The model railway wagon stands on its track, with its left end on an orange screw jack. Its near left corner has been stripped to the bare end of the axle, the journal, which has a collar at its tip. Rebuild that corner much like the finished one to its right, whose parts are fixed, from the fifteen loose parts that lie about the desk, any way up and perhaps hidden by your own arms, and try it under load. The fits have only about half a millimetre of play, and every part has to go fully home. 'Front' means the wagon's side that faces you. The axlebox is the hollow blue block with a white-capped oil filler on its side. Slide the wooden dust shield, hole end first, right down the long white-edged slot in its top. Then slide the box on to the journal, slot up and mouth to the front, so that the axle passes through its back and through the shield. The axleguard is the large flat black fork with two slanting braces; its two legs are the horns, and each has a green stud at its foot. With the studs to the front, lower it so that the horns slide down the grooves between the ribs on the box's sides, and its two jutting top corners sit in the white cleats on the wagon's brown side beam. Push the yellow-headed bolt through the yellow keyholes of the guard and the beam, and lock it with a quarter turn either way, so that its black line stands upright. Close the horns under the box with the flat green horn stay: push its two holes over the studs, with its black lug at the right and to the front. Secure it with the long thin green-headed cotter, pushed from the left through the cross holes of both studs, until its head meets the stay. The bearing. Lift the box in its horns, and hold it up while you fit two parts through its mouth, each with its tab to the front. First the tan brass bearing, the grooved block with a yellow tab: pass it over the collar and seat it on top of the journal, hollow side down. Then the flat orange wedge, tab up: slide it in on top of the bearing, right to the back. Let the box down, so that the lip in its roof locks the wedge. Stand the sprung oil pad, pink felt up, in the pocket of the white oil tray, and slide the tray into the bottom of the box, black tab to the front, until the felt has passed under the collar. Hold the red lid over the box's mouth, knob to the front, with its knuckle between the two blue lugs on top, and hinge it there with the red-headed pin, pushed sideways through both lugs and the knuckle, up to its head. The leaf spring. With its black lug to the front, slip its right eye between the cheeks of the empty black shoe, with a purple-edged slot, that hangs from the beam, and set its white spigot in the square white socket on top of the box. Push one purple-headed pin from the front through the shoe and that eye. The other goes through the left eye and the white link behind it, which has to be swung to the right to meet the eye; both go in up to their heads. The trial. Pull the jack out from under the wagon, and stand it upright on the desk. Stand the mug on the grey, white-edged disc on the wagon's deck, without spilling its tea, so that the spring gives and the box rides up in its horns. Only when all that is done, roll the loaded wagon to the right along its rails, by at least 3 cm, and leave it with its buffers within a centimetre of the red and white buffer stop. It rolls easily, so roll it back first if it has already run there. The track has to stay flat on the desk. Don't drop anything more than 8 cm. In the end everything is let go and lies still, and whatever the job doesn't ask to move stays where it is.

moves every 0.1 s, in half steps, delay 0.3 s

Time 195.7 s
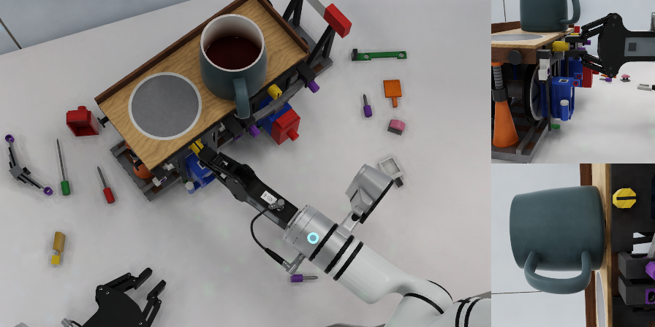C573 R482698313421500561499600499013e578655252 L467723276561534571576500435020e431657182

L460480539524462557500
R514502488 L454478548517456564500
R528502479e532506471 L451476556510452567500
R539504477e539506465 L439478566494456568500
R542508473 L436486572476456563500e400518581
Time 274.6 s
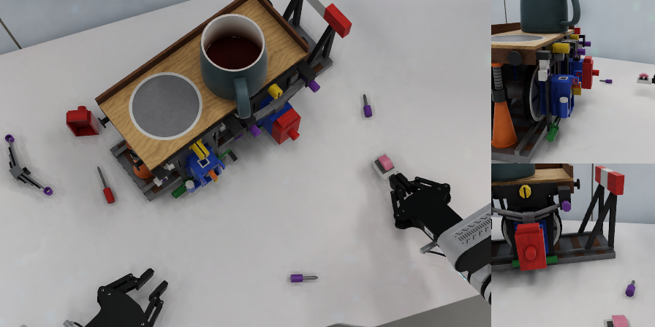C573 R547723311455550574586500552005e601650210 L467723276561533572576500435020e427656183

R371490474502482500496
R373492474502482500496
R373492474502484500496
R390494482502486500496
R404492490502488502496
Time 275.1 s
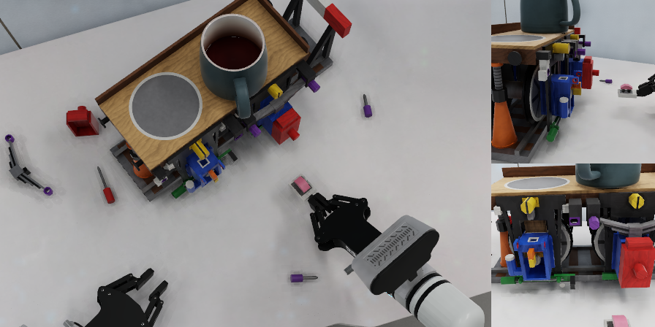C573 R517722303445551566577500564005e595654213 L467723276561533572576500435020e427656183

R435496508502492500496
R455494524e483510550
R478498518e493504535
R491496506
hold
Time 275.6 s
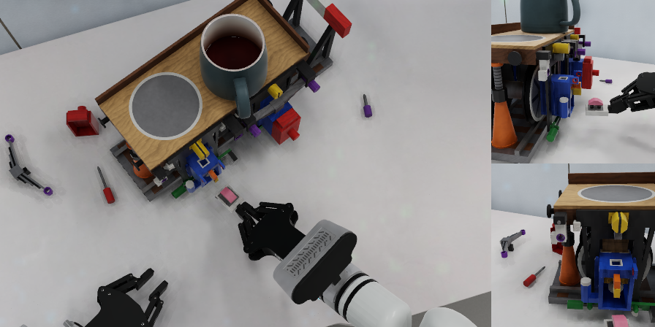C573 R494721301438550561570501571005e585659220 L467723276561533572576500435020e427656183

hold
hold
R497498504
R495498507500500502496
R494498509
R495498507
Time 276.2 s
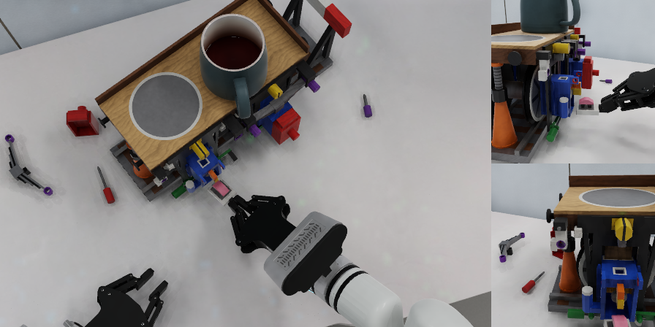C573 R492721303438550561570499572005e585659224 L467723276561533572576500435020e427656183

R495496505
R501500506
R499500506
R497500504
R495500505500502500496
